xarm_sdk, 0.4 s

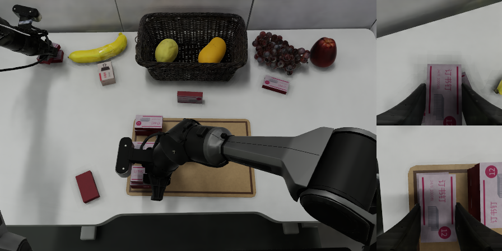R 209 91 49, 2 38 -93, 100 -1 2, 36. L 586 416 32, 49 -14 -86, -29 -96 0, 36. Camera 2 -2 699, 45 1 -89, 1 -100 -1
right.set_servo_cartesian([208.9, 90.9, 49.2, 178.7, -22.1, 89.7])
right.set_gripper_position(306)
left.set_servo_cartesian([586.0, 415.8, 32.4, -179.7, -30.6, -17.0])
left.set_gripper_position(307)

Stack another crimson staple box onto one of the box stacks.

right.set_servo_cartesian([205.5, 94.1, 47.7, 179.0, -22.2, 90.0])
right.set_gripper_position(207)
left.set_servo_cartesian([585.1, 415.5, 38.5, -179.5, -30.1, -17.2])
left.set_gripper_position(205)
